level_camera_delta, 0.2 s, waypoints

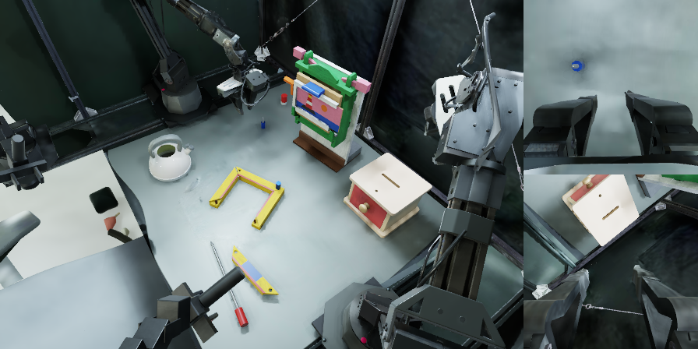R 299 427 432, 17 87 46, -9 -45 89, 41. L -58 713 892, 15 97 -20, -76 -2 -65, 28. Camera 794, -1 76 65, 100 1 0

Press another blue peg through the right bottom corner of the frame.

R503510509496500502501 L523500504499500498499
